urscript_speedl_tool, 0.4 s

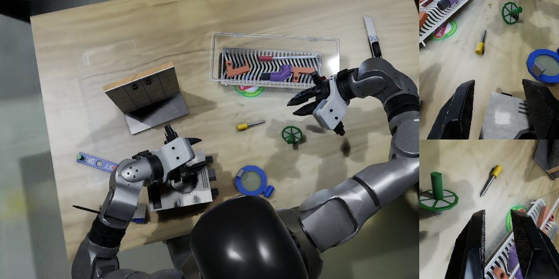R 181 841 211, -74 65 -17, -61 -53 60, 21. L -14 843 118, 78 52 35, 42 -2 -91, 42. Camera 931, 0 99 17, 100 0 0

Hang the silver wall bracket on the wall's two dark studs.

speedl(in_tool([0.000, 0.000, 0.000, 0.00, 0.00, 0.00]), a=5) # right
rq_move(188) # right
speedl(in_tool([-0.011, 0.018, -0.055, 0.13, 0.16, -0.11]), a=5) # left
rq_move(125) # left
